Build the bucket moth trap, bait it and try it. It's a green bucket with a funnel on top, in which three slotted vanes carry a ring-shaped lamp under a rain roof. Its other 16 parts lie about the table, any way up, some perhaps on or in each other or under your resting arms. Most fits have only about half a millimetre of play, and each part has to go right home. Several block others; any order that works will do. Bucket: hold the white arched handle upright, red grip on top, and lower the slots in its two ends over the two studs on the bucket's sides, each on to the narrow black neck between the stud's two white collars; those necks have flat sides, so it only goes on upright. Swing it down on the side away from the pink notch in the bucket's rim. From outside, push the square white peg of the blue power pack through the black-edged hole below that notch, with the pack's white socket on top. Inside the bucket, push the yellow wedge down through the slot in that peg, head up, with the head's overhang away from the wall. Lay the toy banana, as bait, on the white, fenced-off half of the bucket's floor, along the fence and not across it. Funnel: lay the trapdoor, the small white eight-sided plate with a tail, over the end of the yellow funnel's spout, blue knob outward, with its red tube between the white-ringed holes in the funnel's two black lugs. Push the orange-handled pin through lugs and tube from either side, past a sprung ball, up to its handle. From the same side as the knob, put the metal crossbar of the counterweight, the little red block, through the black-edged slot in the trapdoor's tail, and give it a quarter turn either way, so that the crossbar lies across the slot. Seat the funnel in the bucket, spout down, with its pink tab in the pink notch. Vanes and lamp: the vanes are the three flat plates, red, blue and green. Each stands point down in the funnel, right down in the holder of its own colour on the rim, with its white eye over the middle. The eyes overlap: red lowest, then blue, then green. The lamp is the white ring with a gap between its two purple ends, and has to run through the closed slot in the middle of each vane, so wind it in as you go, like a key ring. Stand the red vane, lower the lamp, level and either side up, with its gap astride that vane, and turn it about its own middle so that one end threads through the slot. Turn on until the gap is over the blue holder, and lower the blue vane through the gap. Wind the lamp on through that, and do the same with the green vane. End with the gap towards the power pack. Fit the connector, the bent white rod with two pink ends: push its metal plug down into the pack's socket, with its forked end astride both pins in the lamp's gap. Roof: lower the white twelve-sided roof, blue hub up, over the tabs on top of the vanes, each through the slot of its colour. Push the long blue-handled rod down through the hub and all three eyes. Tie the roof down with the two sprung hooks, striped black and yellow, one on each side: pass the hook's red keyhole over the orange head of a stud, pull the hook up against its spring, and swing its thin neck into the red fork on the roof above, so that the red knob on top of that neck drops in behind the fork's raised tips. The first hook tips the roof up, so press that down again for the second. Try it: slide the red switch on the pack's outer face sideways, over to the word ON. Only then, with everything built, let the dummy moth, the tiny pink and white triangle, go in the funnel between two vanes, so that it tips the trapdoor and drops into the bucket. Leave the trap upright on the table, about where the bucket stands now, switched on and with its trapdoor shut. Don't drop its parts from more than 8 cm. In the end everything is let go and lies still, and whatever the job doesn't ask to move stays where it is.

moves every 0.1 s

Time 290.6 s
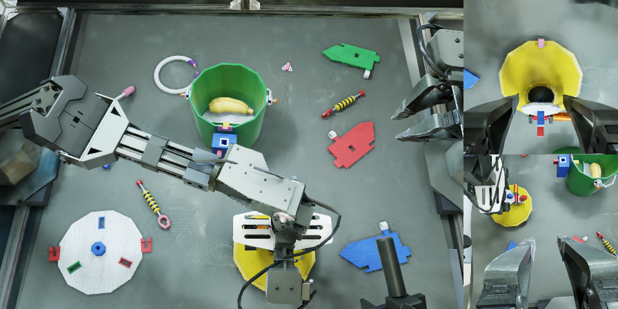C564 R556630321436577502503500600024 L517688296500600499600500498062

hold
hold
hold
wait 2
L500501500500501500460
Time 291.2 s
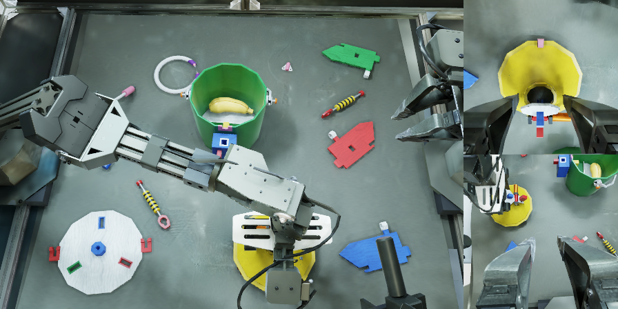C564 R556630321436577502503500600024 L517688296500600499600500498056

L500501499500501500460
L500501500500500500460
L499502500500500500460
L500502500500500500460
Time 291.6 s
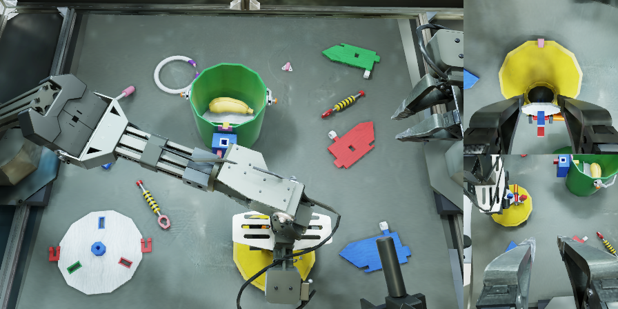C564 R556630321436577502503500600024 L517688296500600499600500498046

L500501500500500500460
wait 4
L500488500
L500475501
L500465506499496495490
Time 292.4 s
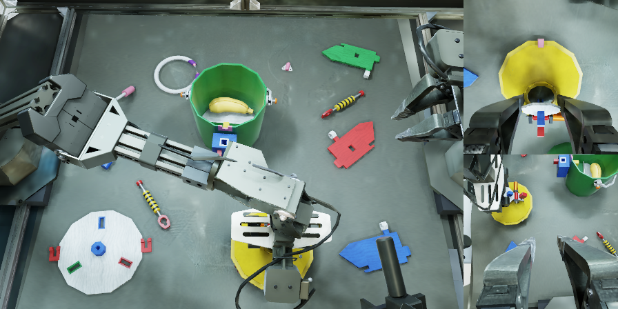C564 R556630321436577502503500600024 L516685296499600500600501498046

L501460511498492489490
L500459516496489484490
L500460520495488481490
L501467524495488480490
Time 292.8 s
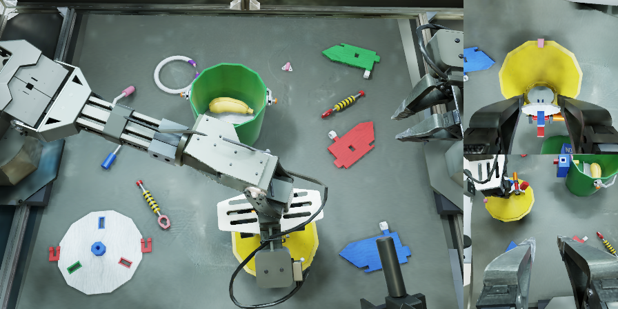C564 R556630321436577502503500600024 L515675299515599496598485509046

L501472526495488480490
L501475525494489480490
L500477524493489480490
L500478524493489479490
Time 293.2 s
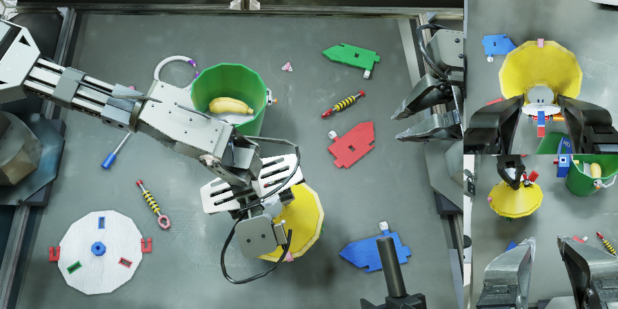C564 R556630321436577502503500600024 L514668306538592492591465523046

L501478524493490479490
L501479523492491480490
L501479522491491480490
L500480524491491480490
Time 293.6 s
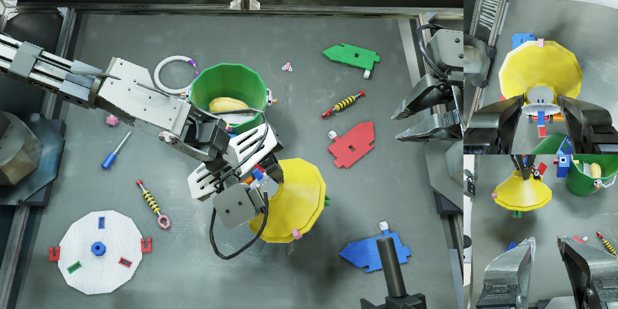C564 R556630321436577502503500600024 L513662312559580489578448536046

L500481523491491480490
L500480522491492480490
L500481522491493481490
L500481523490493480490
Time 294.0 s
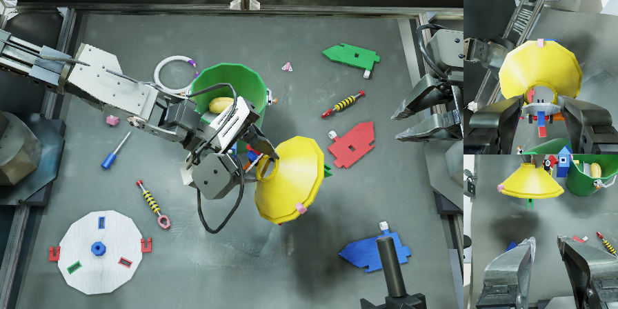C564 R556630321436577502503500600024 L512656319576563486561437549046

L500481523490493480490
R491501501501501507518 L500481523490493481490
R481501501503501514518 L500481522490494481490
R476503500504501518510 L499482523489494481490
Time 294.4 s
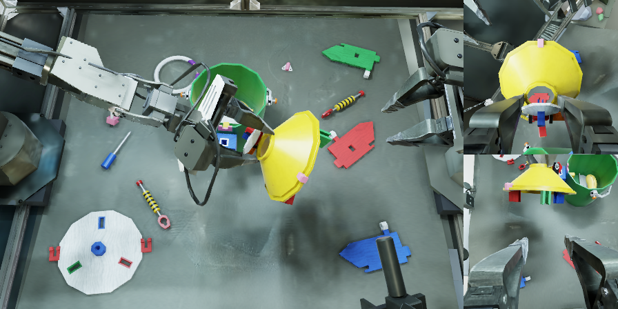C564 R551630322429570505505498600041 L511649325589543485542433561046

R474504498505500519500 L499482523488494480490
R474503498505501520500 L498482523488495481490
R474504498505501520500 L498482524488495481490
R473505498506500518500 L498481523489497482490
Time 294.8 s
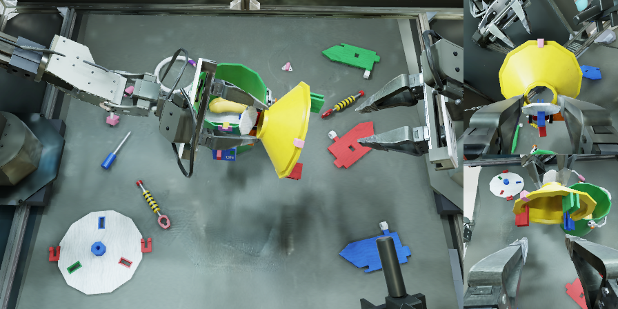C564 R541630322414550511510496599041 L510643332597519486523435572046

R475505499506500516500 L499484520490497484490
R479505500505500512500 L499489518493498487490
R484505501504500508500 L500493513494499490490
R487506502503500504500 L501498511495499493490
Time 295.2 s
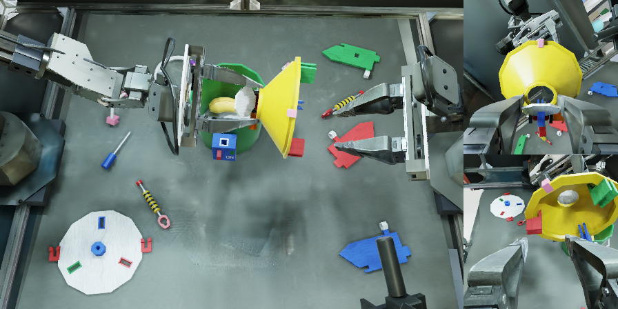C564 R534631322408537512510493599041 L509637336599502486512439578046

R489506503503500502500 L501501510496499495490
R491504503 L501504509496499497490
R492505504501501501500 L502503510496499497490
R492504503 L502504510496499497490
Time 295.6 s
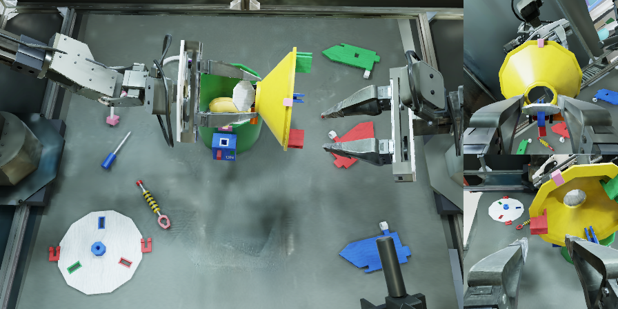C564 R530632322407535512510491599041 L509635338599495486508441580046

R493504503500501502500 L502505510496499497490
R495503503 L502504509497499498490
R497503503 L503506507
R500502503 L503507505
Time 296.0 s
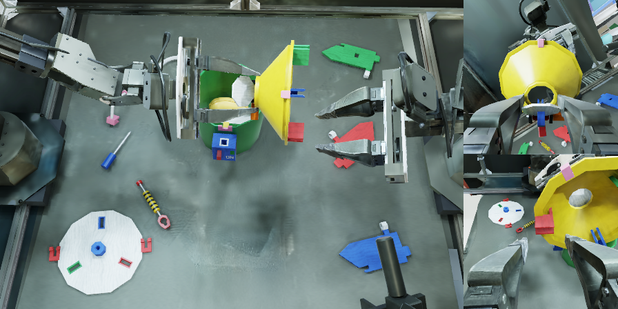C564 R528633322407533512510491599041 L509634339599491487506443582046

R501503503 L503509504
R501502502 L503509505
R501501502 L503508505
R501501502 L502505504
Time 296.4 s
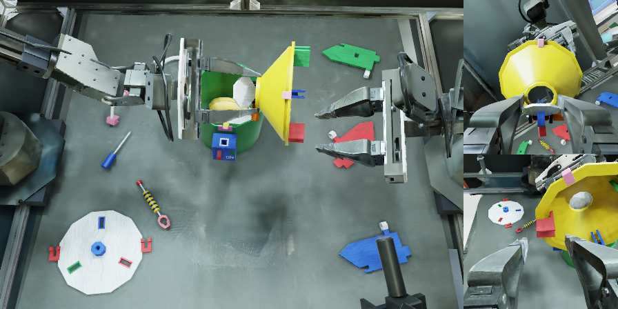C564 R528633322407534512510491599041 L509635340599492487506443582046

R501501501 L501504502
L501502501
hold
hold
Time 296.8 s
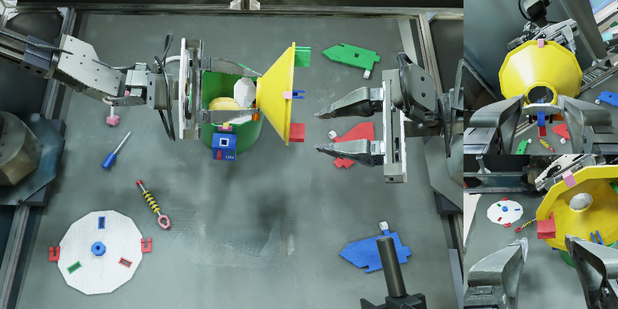C564 R529633323407534513510491599041 L509636340599493487506443582046

hold
R494504502
R490507503500500502500
R489508503
R490506502
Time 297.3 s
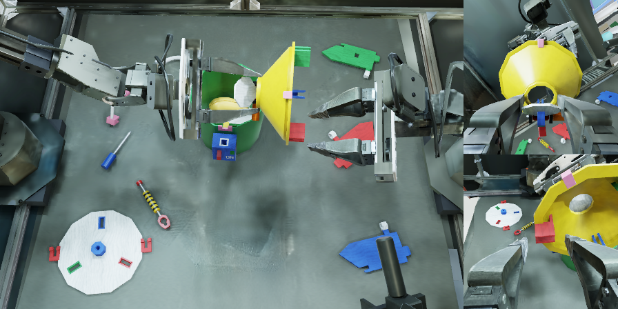C564 R526635324406532513511492599041 L509636341599493487506443582046

R491505501
R491504501
R491503501
R492501500
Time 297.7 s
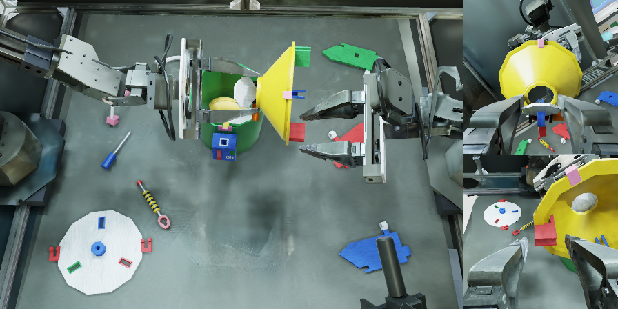C564 R523637324406533513511491599041 L509636341599493487506443582046

R492499501
R492498500
R493496500
R495494499
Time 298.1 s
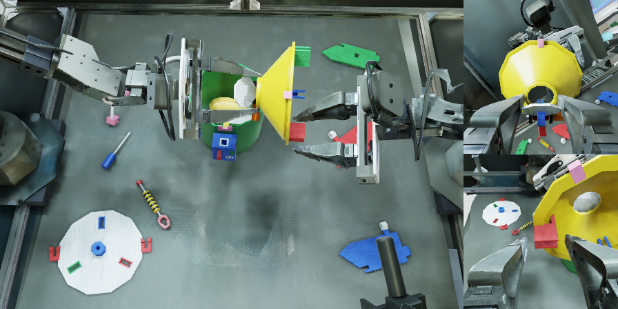C564 R522639325407533513510490599041 L509636341599493487506443582046

R497494499
R497493499
R497494499
R498494499
R499496499
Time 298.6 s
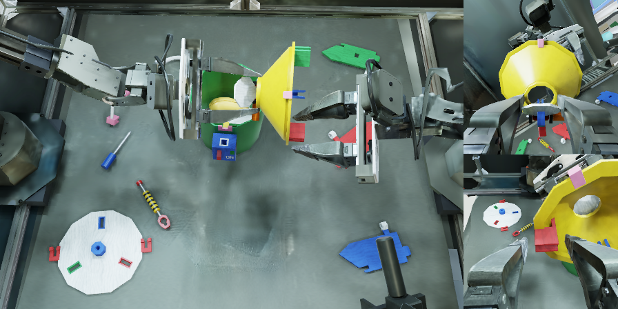C564 R521638324406533513510491599041 L509636341599493487506443582046

R499497499
R499497499
hold
hold
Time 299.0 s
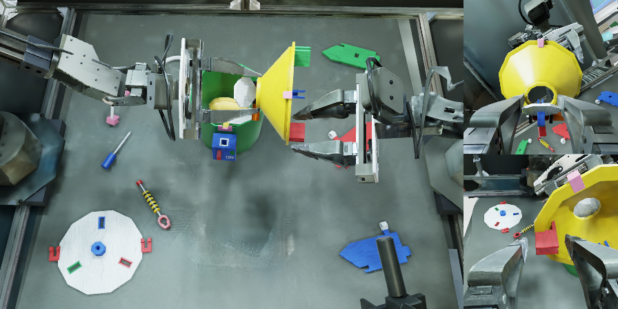C564 R521637324406532513511491599041 L509636341599493487506443582046

hold
hold
R500501501500500500460
R500501500500500500460
R500500500500500500473
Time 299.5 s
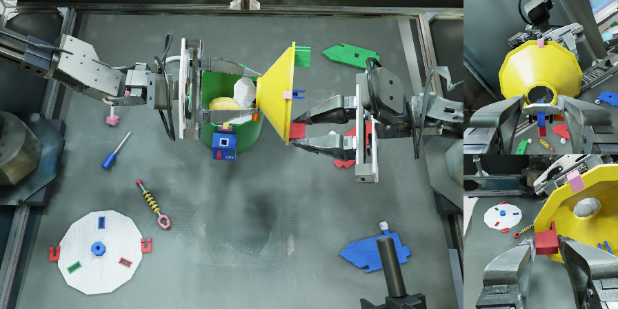C564 R521637324406532513511491599024 L509636341599493487506443582046

R500501500500500500477
R500500500500500500477
R500500500500500500477
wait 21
L500500500500500500518
L500500499500500500518
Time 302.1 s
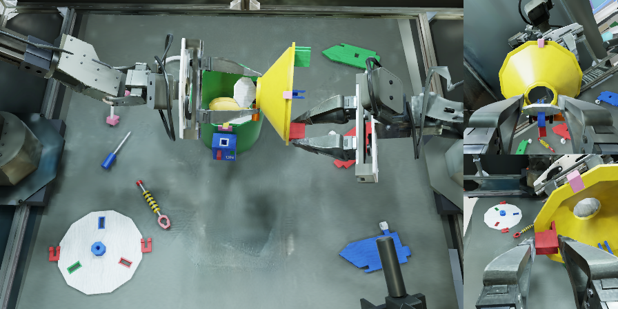C564 R521637324406532513511491599024 L509636341599492487506443582054

L500500500500500500515
L499502499
L499502499
hold
L499502500
R501498501
L499502499
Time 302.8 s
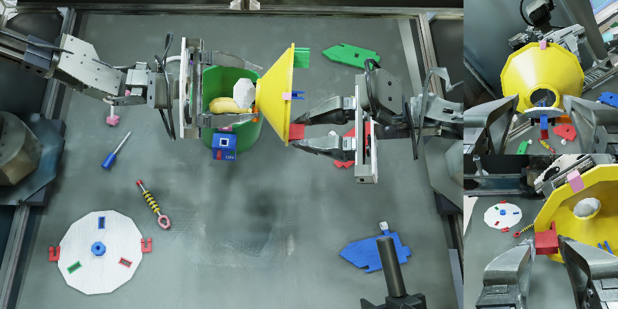C564 R521638324406532513511491599024 L509635341599492487506443582062

L499502500
L499503500
hold
hold
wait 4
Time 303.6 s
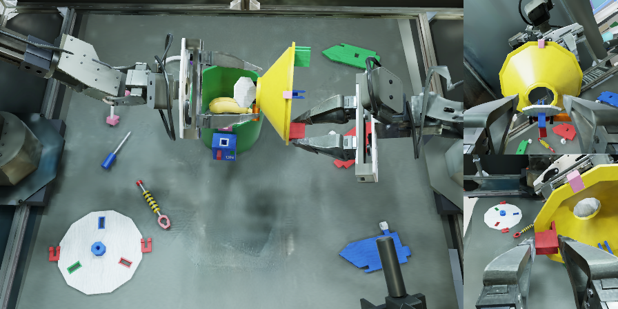C564 R521637324406532513511492599024 L509636341599492487506443582062

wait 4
L485500502
L470501502
L474499504
R498502504502495500490 L472498505496497505500
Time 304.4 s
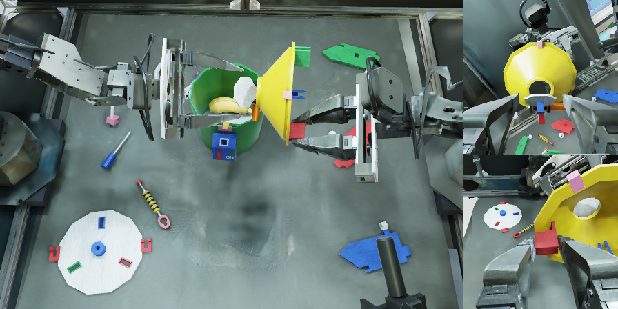C564 R521637324406532512510492599024 L501636341599493487506444582062

R495503509504489501490 L466499504494496511500
R494502513505488502490 L465499503493496512500
R494503515507486499490 L466501501492495515500
R493504514509483497490 L466502500491494518500
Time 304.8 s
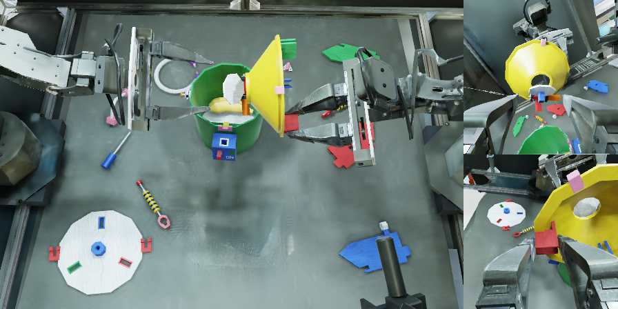C564 R519638329405532499494484598024 L489634343600507494509451587062

R493505515508482493490 L465501499489494520500
R492502517508483492490 L466502498489494521500
R492502514510482489490 L468500499489494521500
R492501514510484487490 L470494499489493519500
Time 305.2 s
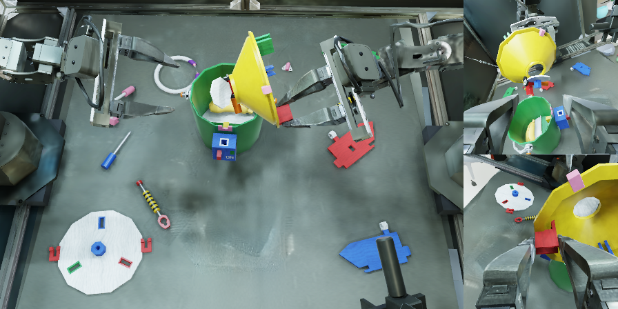C564 R517641334412544484471475592024 L476636343595531498512468594062

R493499513509486486490 L471492499490493519500
R493498513509486486490 L472491499492494519500
R493499512509487486490 L472492499491494520500
R493498512508488486490 L471492498489494520500
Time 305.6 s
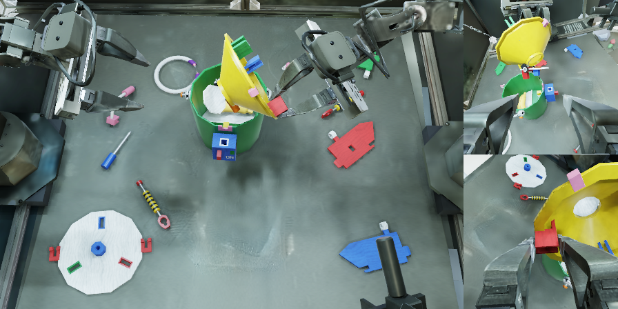C564 R515642338426562475450473582024 L465634343585553501511481598062

R493497512508489486490 L472491498489494520500
R493497511508489486490 L471491498489494519500
R493498511509490485490 L471491499490493519500
R494497510509491485490 L471491501490493520500
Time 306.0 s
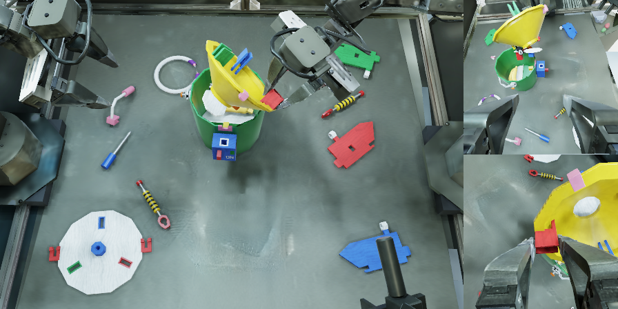C564 R514644343444579474433476571024 L453632342570571498507496600062

R494496510510492485490 L483492501493495513500
R494496509510492485490 L494495502497497506500
R493496507511492485490 L502497501
R494496504511493485490 L504497501
